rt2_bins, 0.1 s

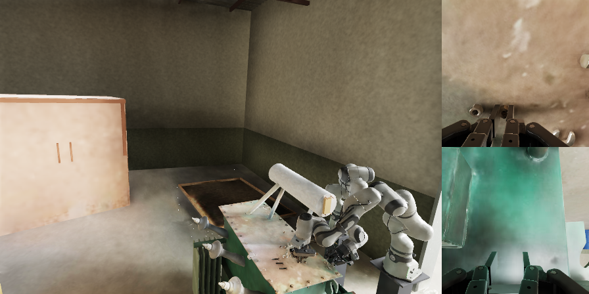R 385 61 -60, 93 9 -35, -10 100 0, 35. L 612 58 14, -6 -13 -99, 91 -41 0, 14. Camera 1491 1113 1097, -31 -92 -26, -95 32 0

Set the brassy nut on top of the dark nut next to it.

0 128 128 128 128 128 128 152 128 128 130 128 128 128 255
